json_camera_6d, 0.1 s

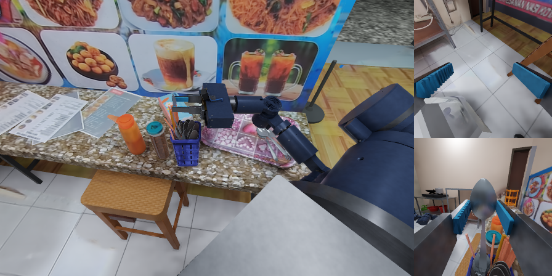R -91 -101 586, -99 2 -16, -11 -77 62, 38. L -648 536 651, -51 1 86, 75 -49 44, 91. Base. Head -42 50. Camera 682, -1 -65 -76
{"right": {"position": [-0.091, -0.101, 0.586], "rotation": [0.116, -0.633, -0.765, -0.114, -0.774, 0.623], "gripper": 0.038}, "left": {"position": [-0.648, 0.536, 0.651], "rotation": [-0.429, -0.871, -0.241, 0.749, -0.492, 0.444], "gripper": 0.091}, "base": [0.000, 0.000, 0.000], "head": [-0.734, 0.872]}

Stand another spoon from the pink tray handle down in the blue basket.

{"right": {"position": [-0.091, -0.096, 0.593], "rotation": [0.118, -0.633, -0.765, -0.114, -0.774, 0.623], "gripper": 0.000}, "left": {"position": [-0.648, 0.536, 0.651], "rotation": [-0.428, -0.871, -0.241, 0.749, -0.491, 0.444], "gripper": 0.091}, "base": [0.000, 0.000, 0.000], "head": [-0.731, 0.871]}
